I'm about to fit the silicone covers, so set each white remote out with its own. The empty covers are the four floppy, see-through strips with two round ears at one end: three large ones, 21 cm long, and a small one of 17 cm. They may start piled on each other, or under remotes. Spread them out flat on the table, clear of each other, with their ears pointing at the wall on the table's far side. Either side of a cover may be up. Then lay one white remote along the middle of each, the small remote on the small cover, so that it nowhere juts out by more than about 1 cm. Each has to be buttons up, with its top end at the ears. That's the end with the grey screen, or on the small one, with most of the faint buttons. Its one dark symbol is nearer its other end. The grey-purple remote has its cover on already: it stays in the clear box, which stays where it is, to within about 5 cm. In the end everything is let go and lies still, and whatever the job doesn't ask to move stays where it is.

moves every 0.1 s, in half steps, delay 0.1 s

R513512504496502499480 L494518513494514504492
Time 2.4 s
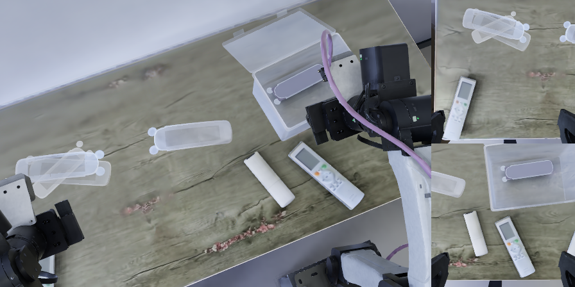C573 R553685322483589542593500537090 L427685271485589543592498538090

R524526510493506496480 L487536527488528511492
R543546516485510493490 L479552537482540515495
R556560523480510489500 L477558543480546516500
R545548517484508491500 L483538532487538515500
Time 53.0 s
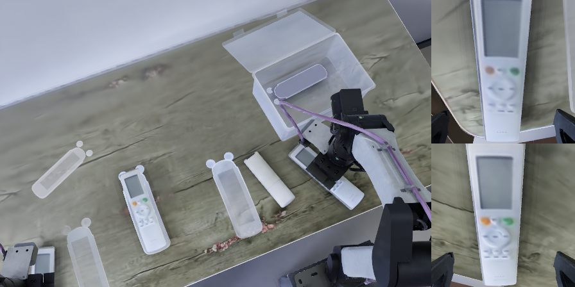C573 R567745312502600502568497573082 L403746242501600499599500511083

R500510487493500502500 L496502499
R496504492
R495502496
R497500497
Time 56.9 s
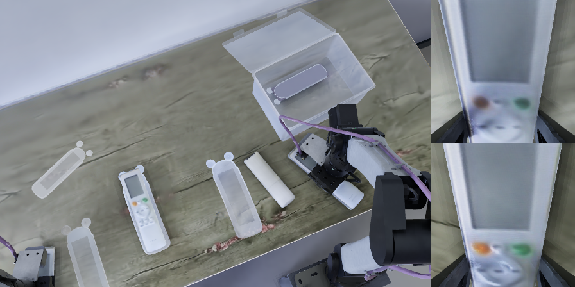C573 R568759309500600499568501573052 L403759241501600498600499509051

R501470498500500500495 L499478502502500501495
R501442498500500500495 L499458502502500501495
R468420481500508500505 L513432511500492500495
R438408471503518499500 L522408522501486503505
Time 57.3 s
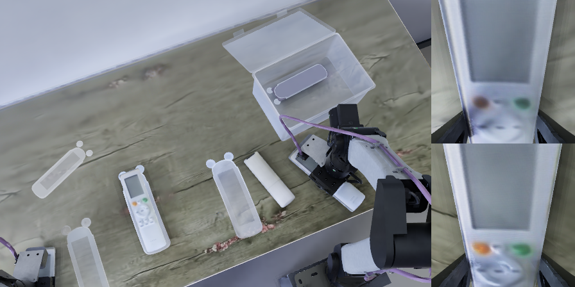C573 R568756308500600498568501573052 L404758241502600497600498510051

R418434456501522498500 L539422534501480503500
R416462447496528499500 L557446538500476500500
R425480448496534499500 L568470537499472497500
R451488465498530499500 L549484523499476497500
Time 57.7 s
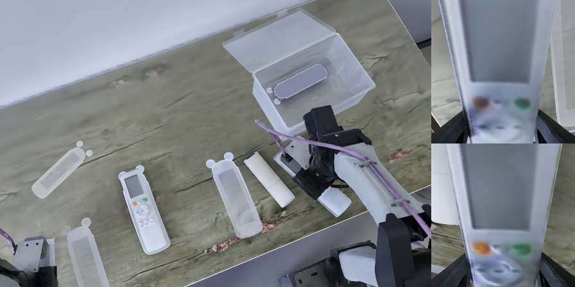C573 R555747303500600500571500570052 L409748246500600499599501515051

R447490470500530500500 L550490521499474497500
R439490475500530500500 L549494525500474500500
R420492474503528499500 L558496534500472500500
R441492482503524499500 L544494527502478501500
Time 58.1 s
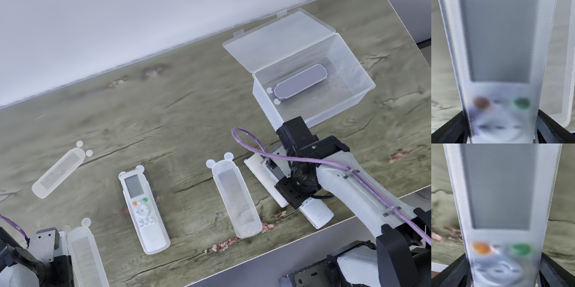C573 R545747297501600498577501563052 L417748250501600497597499524051

R438490496503528499500 L533500521501476503500
R425488509504530501500 L529508520503476503500
R405486513506528502500 L532514523503476503500
R427486511508524503500 L522506524505482504500
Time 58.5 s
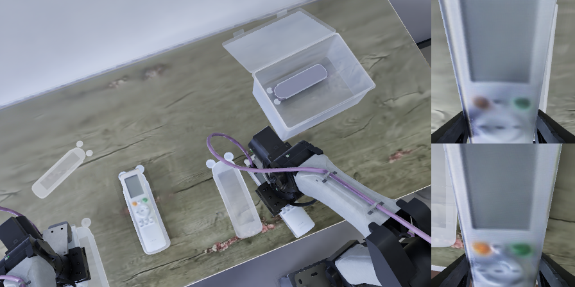C573 R535748294503600496583500556052 L424749253502600496595499532051

R427492518508526503500 L508508520505486504500
R422496520508526503500 L503514518505490504500
R411498521506524502500 L506522515503492503500
R424496519507520504500 L506520513503494503500
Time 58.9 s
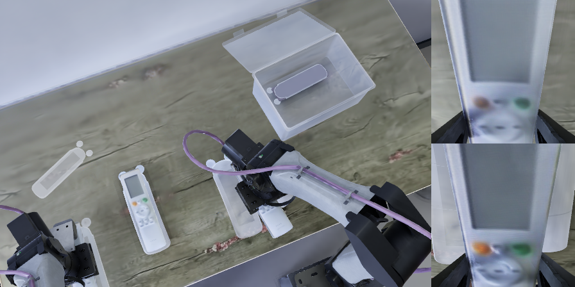C573 R525748294503600496587499549052 L426752255501600497593500537051

R443506519509518505500 L503518511
R461516516507514504500 L498514512
R466524514508510503500 L498512512
R466520514507508504500 L499512508
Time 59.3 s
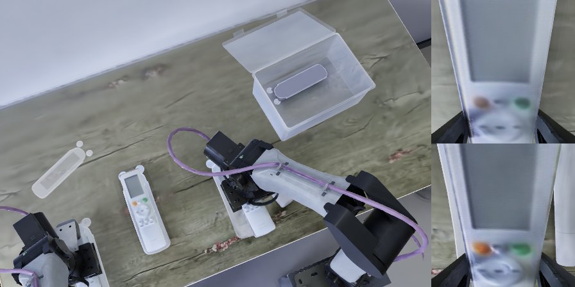C573 R518751295503600496591499542052 L426754255501600498593500538051

R468516513507506504500 L502510507
R473514510507504504500 L502508507
R476512509505504504500 L502506507
R477512507506504502500 L502506507
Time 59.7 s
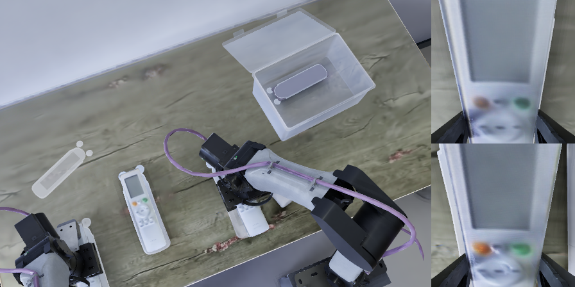C573 R515755296502600497592499540052 L426756255500600499592500538051

R479514506506504502500 L502508507
R479512506 L502508507
R483508507 L503506505
R486504504 L503502505
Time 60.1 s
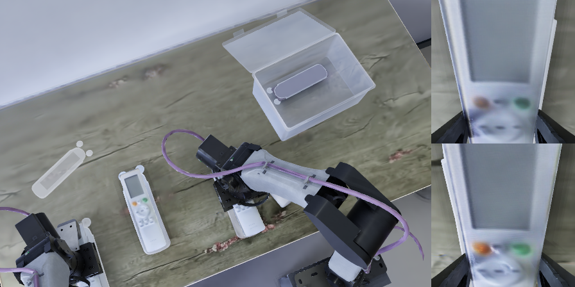C573 R514757296502600498592499539052 L426757255500600499592500538051

R488502504 L503502505
R488500504 L503502505
R489500503 L503500505
R489502503 L503500505
R489500503
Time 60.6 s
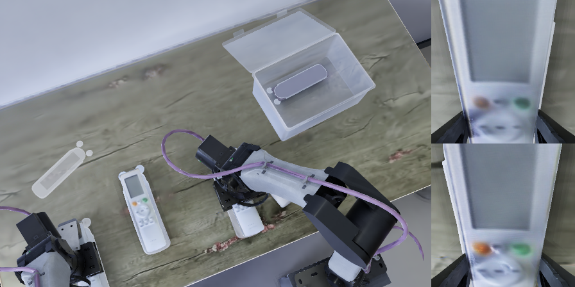C573 R513757297502600498592499538052 L426757256500600499592500538051

R491500503
R492500504
R494500504
R494498504
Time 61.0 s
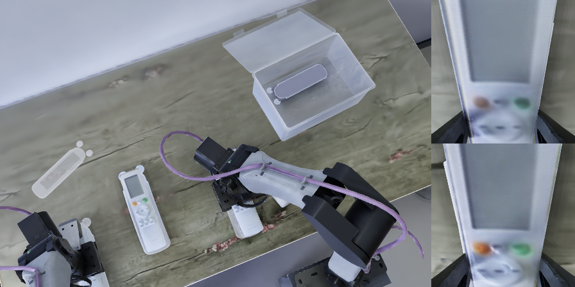C573 R513757297502600499592498538052 L427757256500600499592500539051

R495498503
R497498503
R495498503
R497498503
R497498503
R497498503
R497498503
R497498503
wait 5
R500484500500500500522 L500470500500502500524
R500468500500500500522 L500440500500502500524
R510444501500496500513 L490428524500518500515
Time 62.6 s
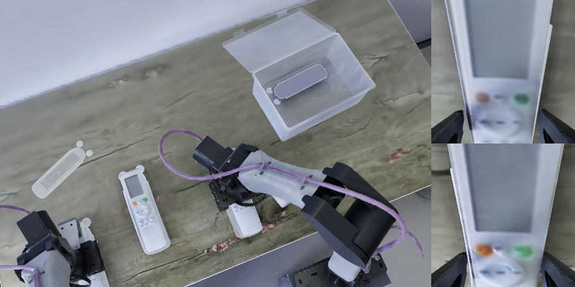C573 R511756298500600500592499538066 L426755257500600499592500539067

R529430495501492498500 L486430542498534499500
R560434497504484499500 L484460556495546496500
R584446501506478500500 L485490558491552495500
R581472497504482495500 L494508532490540492500
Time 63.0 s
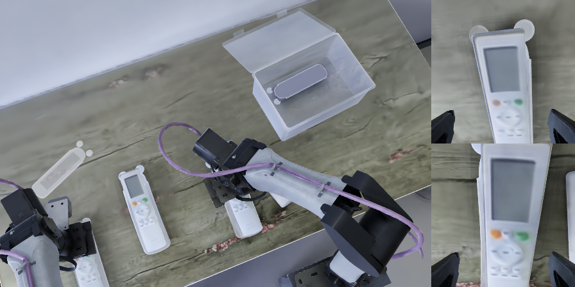C573 R511747300495600505591503542073 L421744267498600502597502525074

R587494493503478492500 L491510535491542495500
R584504494504474493500 L484506547495546496500
R573504495504480495500 L486504542496538499500
R565498502507482498500 L484508547496540499500
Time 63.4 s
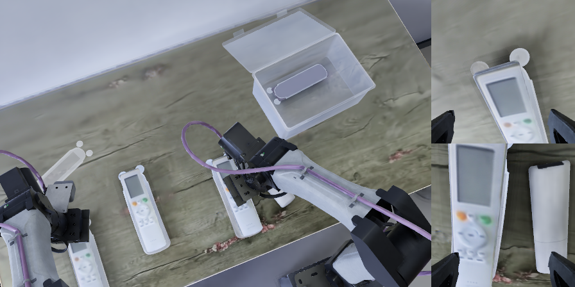C573 R522745301493600507587502550073 L418745276499600500600501505074

R558500502507480498500 L484508549494544498500
R550504496505482497500 L486508544496538499500
R550502496503484497500 L484510547497540497500
R546502496504484499500 L484508549495546496500
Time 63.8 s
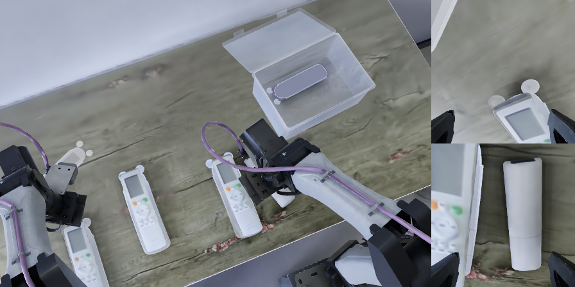C573 R528744303492599511583501556073 L415746286499600500599501487074

R542504495503488499500 L484508541494538498500
R539504492501490498500 L485510546494542498500
R535506490499490497500 L486512544493546496500
R532506487496492499500 L486510535493536496500
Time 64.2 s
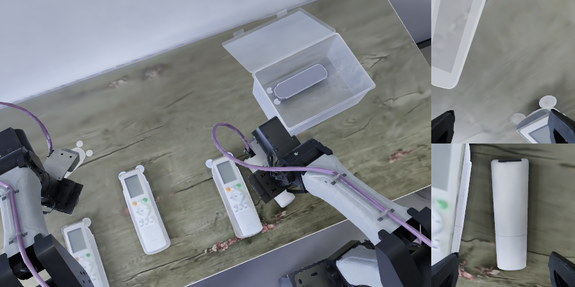C573 R532744305490599514580500560073 L412746294498600501596502471074

R527506484496494499500 L487512538493538496500
R519506481 L494512532491538495500
R515506480 L490512537493538496500
R515506482 L494514530493534496500
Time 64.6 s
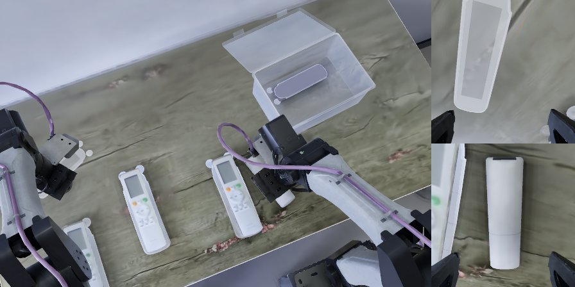C573 R534744305490598514578499562073 L407746305498600501588503452074

R516506482 L496514518491528495500
R513504485 L498512512491524495500
R510502489 L501512509491520495500
R505502491 L503514503491518495500
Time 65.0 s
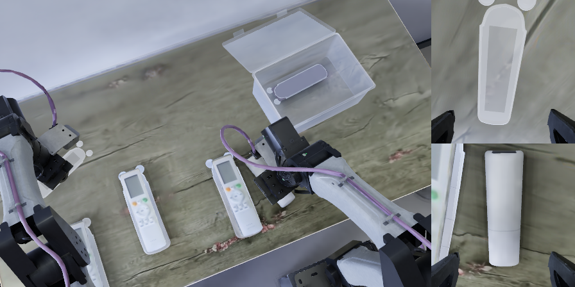C573 R536744304489599514578500563073 L405746311497600501581503441074

R504502493 L504514501491516495500
R503502497 L504516501491514495500
L501514503493512496500
L502514501493512496500
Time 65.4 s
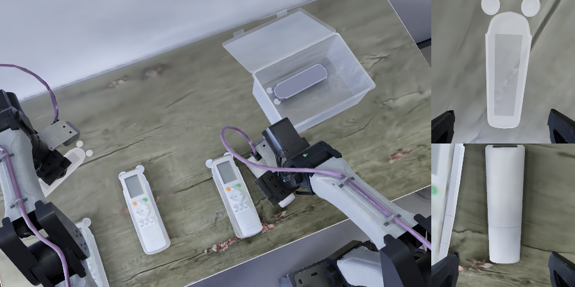C573 R536744303490599512578500563073 L404747314498600501577502437074

L504514495493508496500
L505514491493506496500
L508514490493504496500
L508514490493504496500
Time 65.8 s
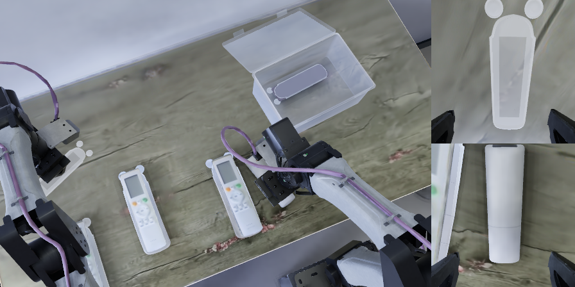C573 R536744303490599512578500563073 L403747315498600501575502434074

L507514492493504496500
L505514491495504496500
L505514491495502496500
L504508493
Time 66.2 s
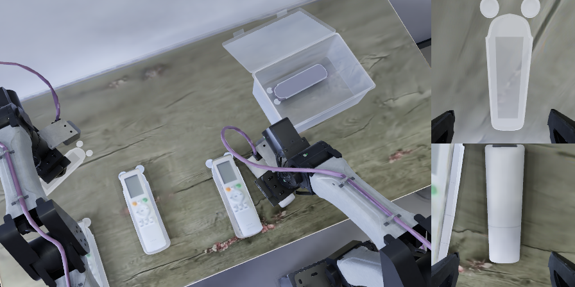C573 R536744303490599512578500563073 L404747315499600499575501433074

L504508493
L504506495
L501504496
L501504496
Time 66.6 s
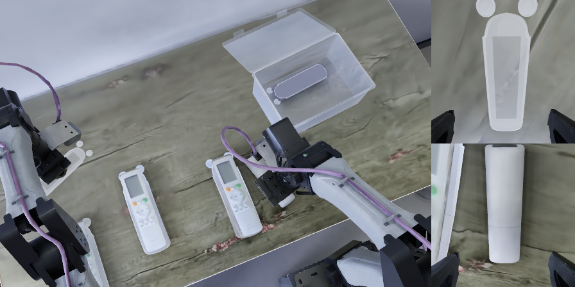C573 R536744303490599512578500563073 L404748314499600498574499433074

L501504496
hold
hold
L499498504
L499498504
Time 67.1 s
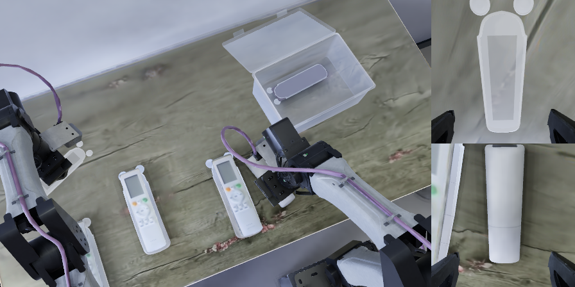C573 R536744303490599512578500563073 L404749314500600497574498433074

L499498504
L499498504
L499498504
L499498504
L499496504
L501498504
L499498504
L499498504
L501518503502500501495
L503534503502500501495
L504546501500500500492
L502534501500500500494
L501530504
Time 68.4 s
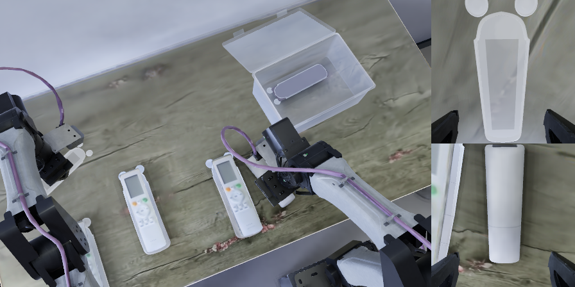C573 R536744303490599512578500563073 L404753314500600497574498433066

L504528501
L504532499
L505532497
L507530498
